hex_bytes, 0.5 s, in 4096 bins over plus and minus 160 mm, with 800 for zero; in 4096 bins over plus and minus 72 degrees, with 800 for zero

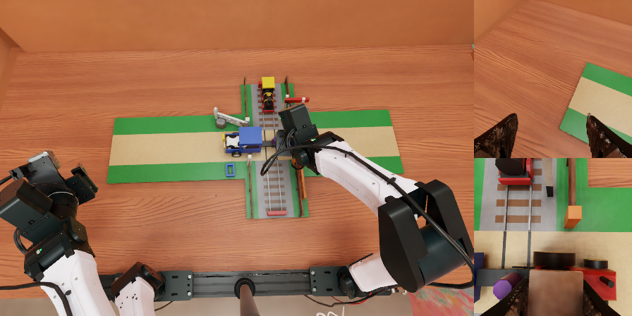R 153 737 322, -1 87 49, 100 0 1, 37. L -387 609 179, -37 58 73, 89 -1 46, 63. Camera 795, 0 94 34, 100 0 0

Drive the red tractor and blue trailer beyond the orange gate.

7FCBB67FF8018037FABA680080080080080080055F
